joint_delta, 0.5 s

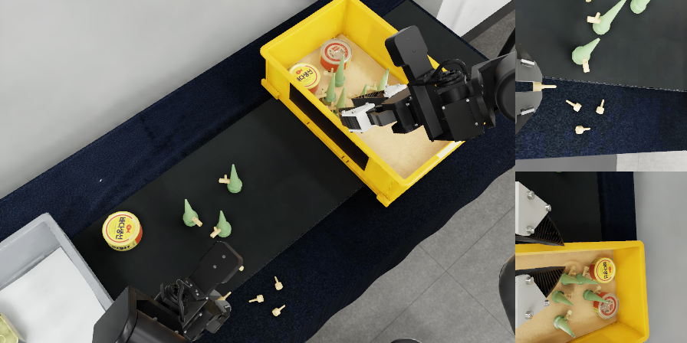R joints -7 -44 14 -108 -78 48 -44, 537 -304 161, 62 -4 -79, -9 -100 -2, 31. L joints -45 41 -79 -82 13 26 -38, 420 115 82, 7 -43 -90, -100 -8 -4, 11. Camera 172 233 1117, 35 -29 -89, -64 -77 0

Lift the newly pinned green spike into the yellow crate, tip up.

R450493620449582562621501 L705611800353899647669489
